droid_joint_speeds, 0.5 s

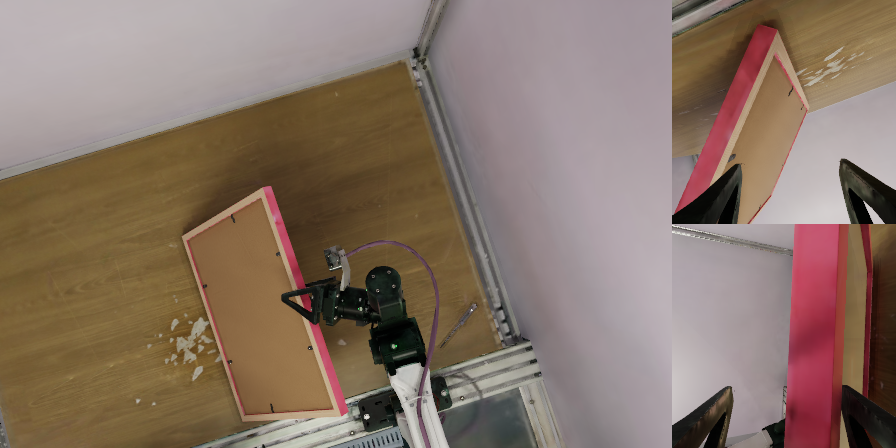R joints -1 69 46 -9 -63 51, 307 -164 252, 41 88 -24, 6 -28 -96, 55. L joints -110 107 76 -86 -49 76, 29 24 130, 81 2 -59, 18 94 29, 50. Camera 331 -248 1233, 8 -2 -100, -29 -96 0

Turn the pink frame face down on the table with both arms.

[-0.29, 0.38, -0.14, -0.51, 0.36, -1.14, 0.39, 0.41, 0.08, 0.12, 0.14, 0.34, -0.18, 0.44]
